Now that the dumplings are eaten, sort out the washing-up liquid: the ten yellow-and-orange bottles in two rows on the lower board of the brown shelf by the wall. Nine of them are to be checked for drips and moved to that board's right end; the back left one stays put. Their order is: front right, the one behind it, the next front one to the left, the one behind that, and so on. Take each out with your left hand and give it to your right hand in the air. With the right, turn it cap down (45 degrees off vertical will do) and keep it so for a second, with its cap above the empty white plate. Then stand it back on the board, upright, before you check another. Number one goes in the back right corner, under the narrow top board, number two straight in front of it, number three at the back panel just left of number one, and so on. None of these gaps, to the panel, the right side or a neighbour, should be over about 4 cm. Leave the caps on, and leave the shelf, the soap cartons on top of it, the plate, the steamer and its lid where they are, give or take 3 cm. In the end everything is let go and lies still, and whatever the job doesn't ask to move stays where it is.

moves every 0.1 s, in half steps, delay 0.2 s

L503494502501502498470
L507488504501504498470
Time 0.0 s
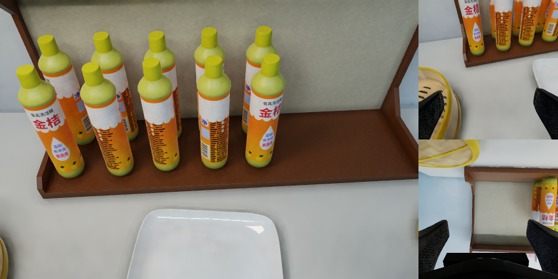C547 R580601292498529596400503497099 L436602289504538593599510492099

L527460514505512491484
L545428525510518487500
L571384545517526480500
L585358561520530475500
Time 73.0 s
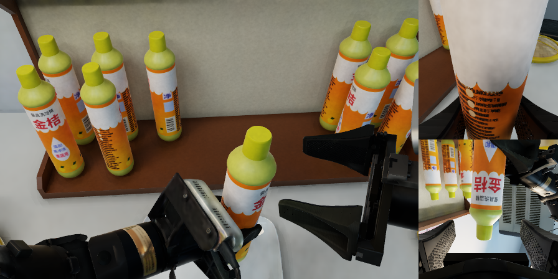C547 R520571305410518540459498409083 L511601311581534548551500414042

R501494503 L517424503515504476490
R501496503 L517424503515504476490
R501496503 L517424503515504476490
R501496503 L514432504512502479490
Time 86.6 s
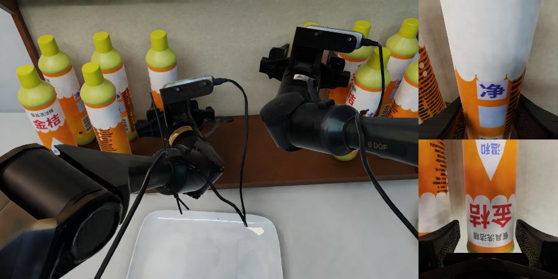C547 R543589389532514594405500532071 L476612383468521592594501533042

R498522499494498499500 L500510500
R495512492 L501502498
R492506486 L499492497
R483496459499492502500 L500466496
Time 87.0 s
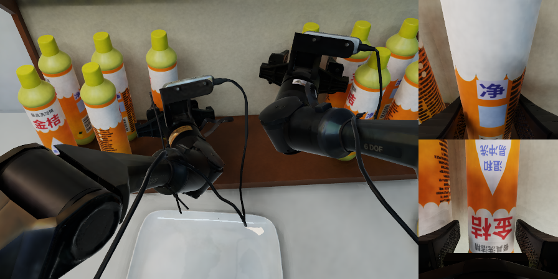C547 R544592388532517593405501533071 L476612383468521592595501532042

R472484434501488503500 L501440491
R463466419507484504500 L508438475
R458454416511482505500 L511432462
R465418439525478506500 L520436440510496503490
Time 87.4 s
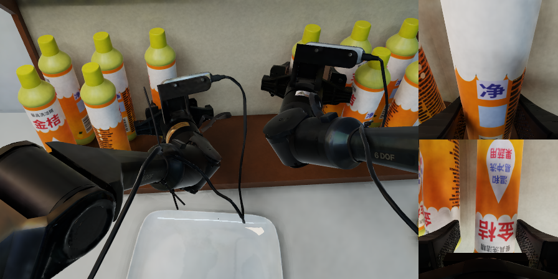C547 R542593380528520594404503528071 L476612382470528591595502531042

R474386461537474508500 L528440423512496503490
R474348470551460512500 L533440422521500501490
R474326470562450514500 L534442429526506499490
R466328451559438515512 L538440453537520497490
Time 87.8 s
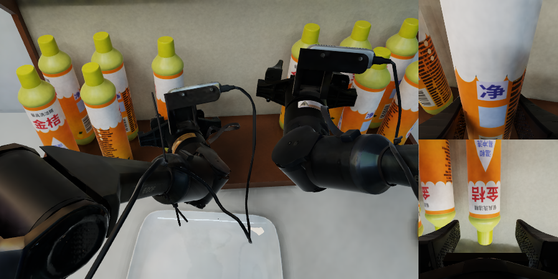C547 R537579372513506599401497513071 L481612371471529591596504529042

R454342433554432512512 L546436474544536496490
R444372407541426506506 L564436476548554494490
R437400392531422500500 L580436469547568491490
R436440374517420492500 L591436450537576490490
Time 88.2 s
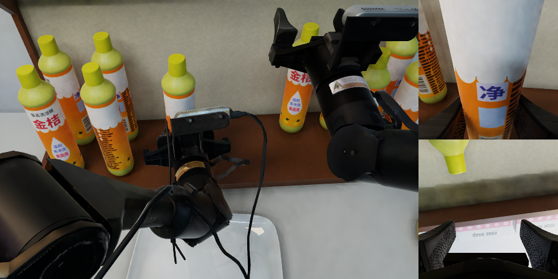C547 R531553363479476595403491476082 L487612365488518598599501512042

R436468363508420486500 L596436434527580491490
R443508355495424478500 L593440416519578493490
R450534351487430471500 L587440403515576495490
R465568350477438465500 L570438400512566496490
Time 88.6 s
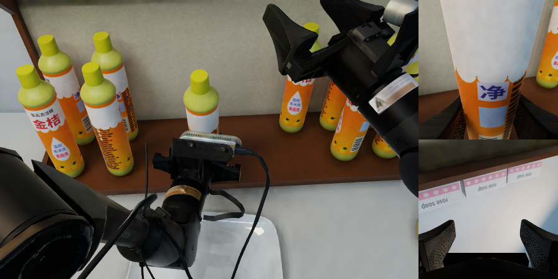C547 R522546342439472574423498436083 L500611356530511595595500470042

R476592350471444459500 L556434403512558496490
R493606365468456457500 L542396408515548490490
R505612379466464456500 L533354415520542486490
R511588416472478465500 L527340418519540484490
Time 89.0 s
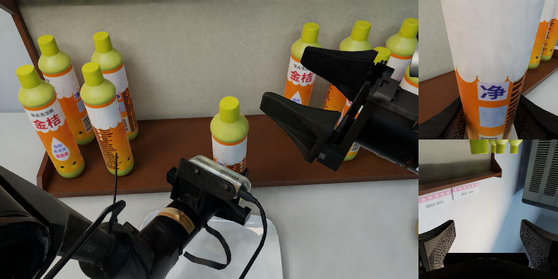C547 R518558318414496552448502414083 L509613338560521577579500438042

R514564443481488474500 L526352415516540486490
R510532471489496487500 L518388408510542492490
R506512487494500494500 L515416402505542496490
R502502497 L511430420506534494490
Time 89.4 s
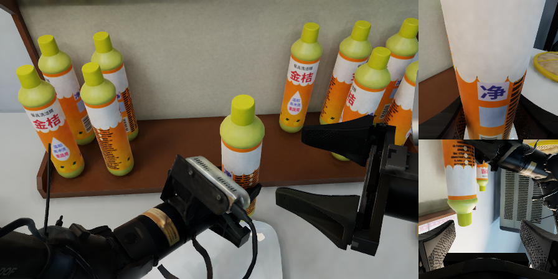C547 R519570306410516541458500409083 L512600324575523562563499423042

L511432439508526491490
L511428467513516487490
L513424487514508481490
L514424497515506479490
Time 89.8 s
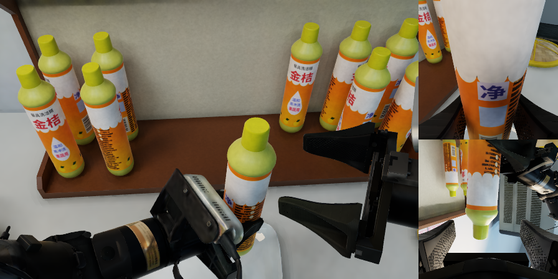C547 R520570305411517541458499409083 L511601312581533548551499414042

L514424499516504477490
L514424499516504477490
L517424499518504478490
L516432500515504479490
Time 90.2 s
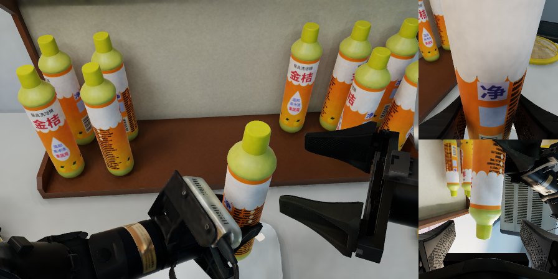C547 R520570306411517542457499410083 L511600312582532548551499414042

L513448501512504484490
L511464502507502488490
L506478501504502493490
L503490502
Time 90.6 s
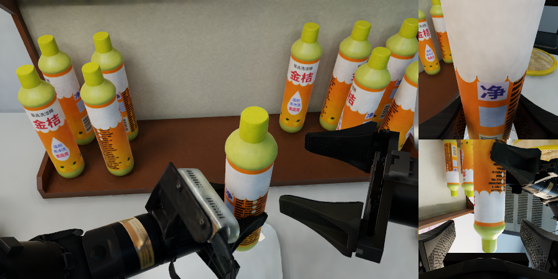C547 R520570306411517542457499410083 L512593312584523548550499413042

hold
hold
hold
hold
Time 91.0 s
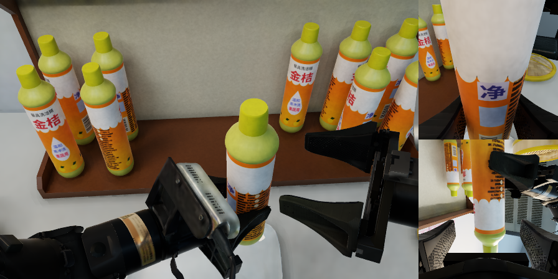C547 R520570306411518542457499410083 L513591312585522548550499413042

R496500502
R490502505
R466502517
R446502528
R432500538
R427498542
R446498535
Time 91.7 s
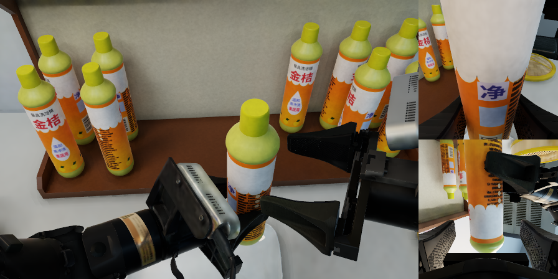C547 R513572308411519541458498409083 L513591312585522548549500413042

R466498526
R482496515501500503460
R489496510502500501460
R493494508503500502460
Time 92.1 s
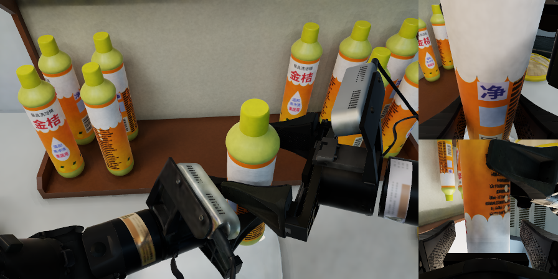C547 R506572312411519542457498410068 L513591312585522548549500413042

R494494506503500502460
R494494506503500502460
R495494504502498501460
R495496504502498501460
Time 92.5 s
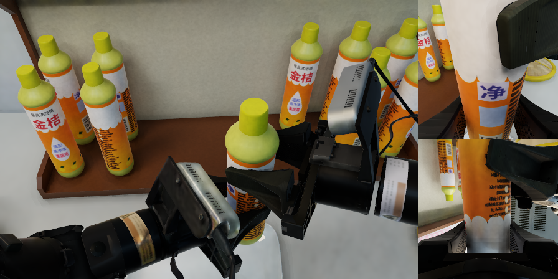C547 R506572312411518542457498410046 L513591312585522548550500413042

R496496502502500501460
R497496501
R499496502
R499496502 L502502497500500500536
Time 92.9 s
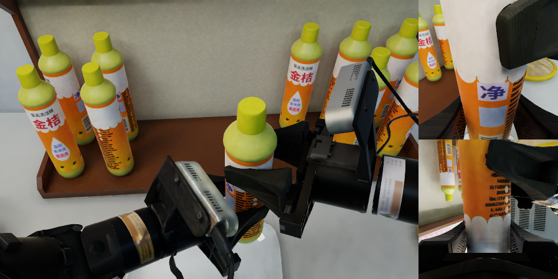C547 R505572312411518542457499410046 L512591313585522549550500413042

L502502497500500500536
R500496500 L502504497500500500529
R499484495 L494524499496498507509
R496476491503496507490 L489534503494496510500
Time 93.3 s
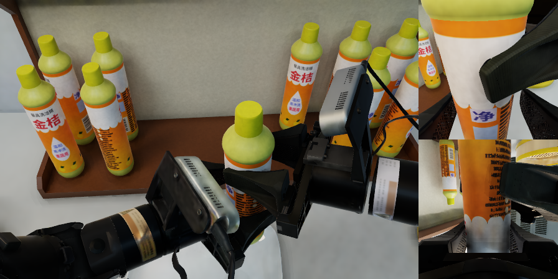C547 R506575314412522543456499410046 L514586312586515548549499413076

R496476491503496507490 L489534503494496510500
R496478491503496507490 L490532501495498509500
R497480493503496507490 L491526499496498507500
R498486496 L493518500497498505500
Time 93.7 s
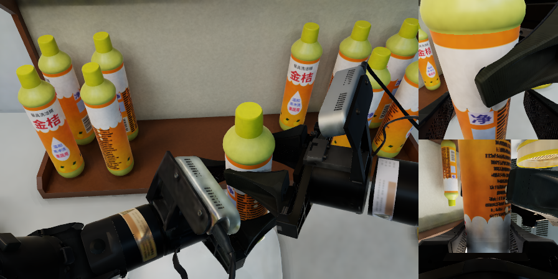C547 R506574313412521543456499410046 L513588312586518549549500413076

R500492500 L482510491
R500496500 L468502483
R499498502504500498490 L442492469
R499498502508500495490 L424482459
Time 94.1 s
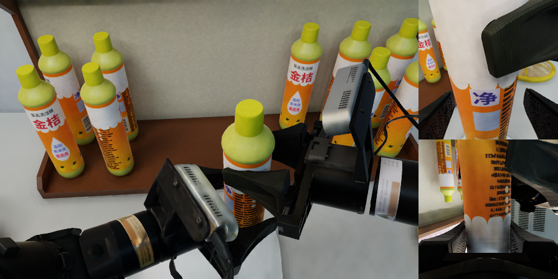C547 R505573312411519541458498409046 L511592311584522549550500414076

R496498500530496485490 L408484467501492498500
R491498499550494476490 L401490478500484500500
R486500496578488463490 L384504507497466501500
R483498497596486453490 L369516531495452504500
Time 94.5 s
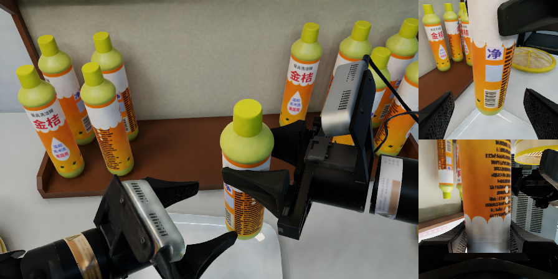C547 R504572311410518540461512409046 L495591307581523554556500417076

R486498501611486448490 L361526544494444506500
R487500502616486444490 L357528551493442508500
R492502505619484443490 L381522542495450504500
R495504504620484442490 L407514534496460502500
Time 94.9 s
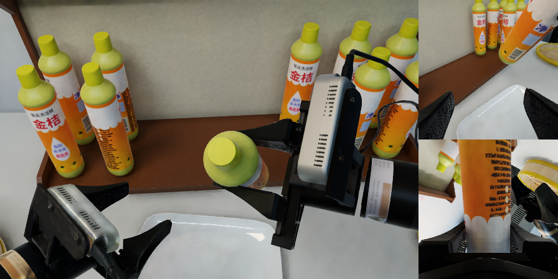C547 R501571310410518540481568429046 L472596313560529575578500437076

R500504504621482443490 L444506520499476502500
R500504504622482441490 L470502510500488500500
R500504504622482441490 L488500504
R500504504622482441490 L495498501
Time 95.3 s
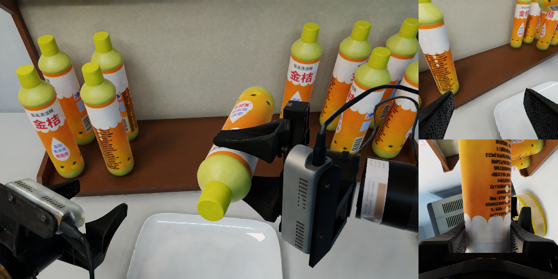C547 R501571310411518541513598486046 L460598318546531583588500452076

R501504503621482443490
R501506503620482442490
R501506503603484450490
R501506503587486457490
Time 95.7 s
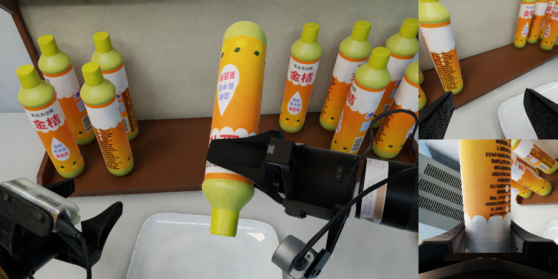C547 R501571311411518542539577550046 L459598318545531584588500453076

R501506503558492470490
R501506503536496480490
R501506503518498490490
R502506504509500494490
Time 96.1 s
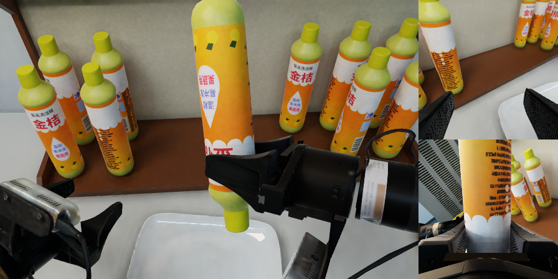C547 R501571311411518542545545577046 L459598318545531584588500453076

R501504503506500494490
R501504503
R501504503
R502504504
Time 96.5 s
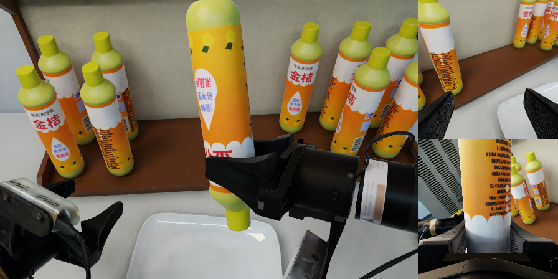C547 R501571311411518541545542579046 L460598318545531584588500453076

R502504504
R501502503
hold
hold
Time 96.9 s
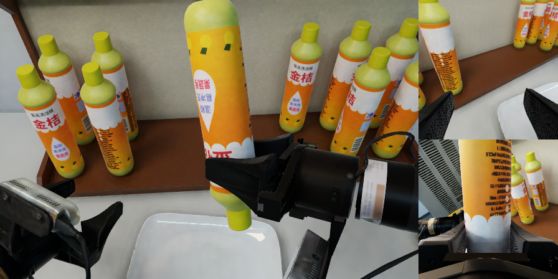C547 R501571311411519542546541579046 L460598318545531584588500453076

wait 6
R500500500496502502490
R500500500492502505490
R498492508471508520490
R494484513451512534490
R492466533426520560490
R492450549411526582490
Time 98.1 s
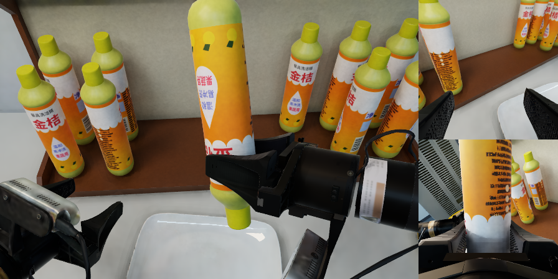C547 R501571312412517544546552572046 L460598318545531584588500453076

R500438566404532601490
R511432579405534611490
R526440588409536615490
R539448594415538617490
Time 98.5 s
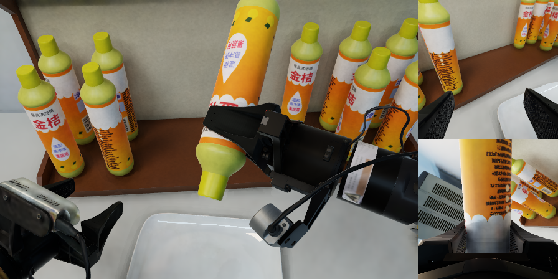C547 R501564322418502557519595524046 L460598318545531584588500453076

R556466593421540618490
R568480593426542619490
R582500585433546621490 L500502504500496500500
R590516578439550620490 L498506511500494500500
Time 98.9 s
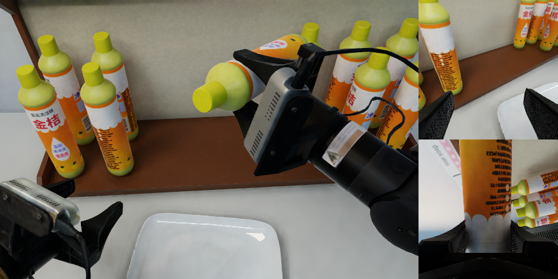C547 R508561338440491580457588478046 L460598318545531584588500453076

R600536566447556615490 L493518535501478503500
R605552554451560611490 L487530555499464502500
R606570541460564593490 L477542584501446503500
R604582533465566573490 L468546602501434503500
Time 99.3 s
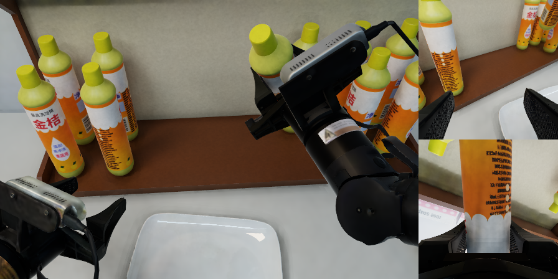C547 R523568351477497597408532479046 L460600322539531587591499460076

R589576535475554541490 L470542599505440503500
R573568542481542519490 L473538587508450502500
R549544553491524504490 L484530561508470502500
R539524566498512499490 L494522541509484501500
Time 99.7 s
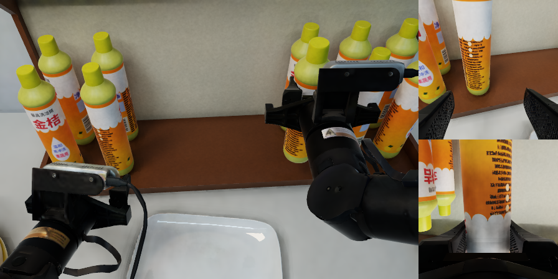C547 R538583357509515598400500509046 L455610337508532594600500492076

R525510559502504497490 L501512526508494502500
R512504549 L504506516507500500500
R501500529503496495490 L504500512
R497498517503494495490 L506496509
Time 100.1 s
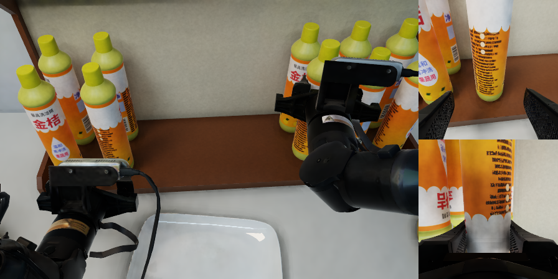C547 R544587366517518597402500518046 L454614341501529596600502499076

R498496508505494496490 L508496507
R497494505505496496490 L506494506
R498494503 L506494506
R498494503 L506494506
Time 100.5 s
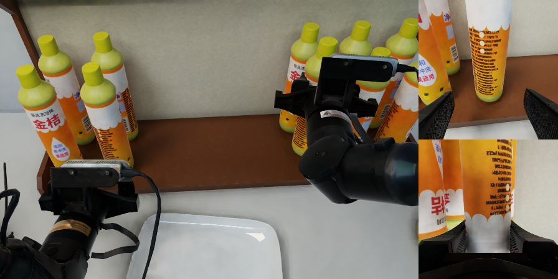C547 R544588368516518597401500517046 L454614342501529596600501498076

R499492502 L506496506
R499492502 L505498503
R502494501
R503498499
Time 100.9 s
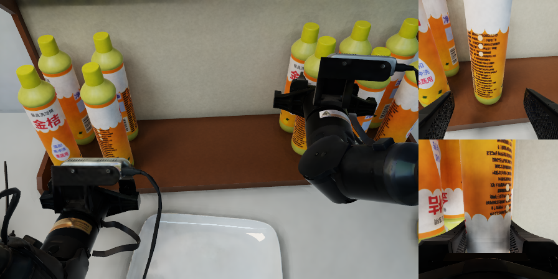C547 R543587368515517597401501515046 L455613342502528596600501498076

R504498500
R503500499
hold
hold
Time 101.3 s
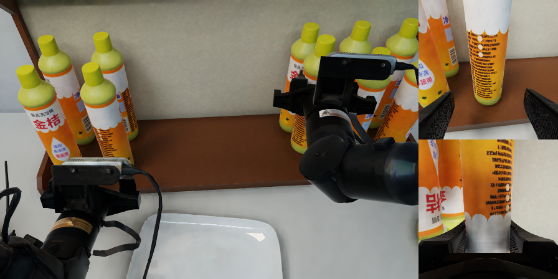C547 R543587368515516598401501515046 L455613343502528596600501498076

hold
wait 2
R501504498 L499500506
R501506498 L500500512
R499518497 L500500538
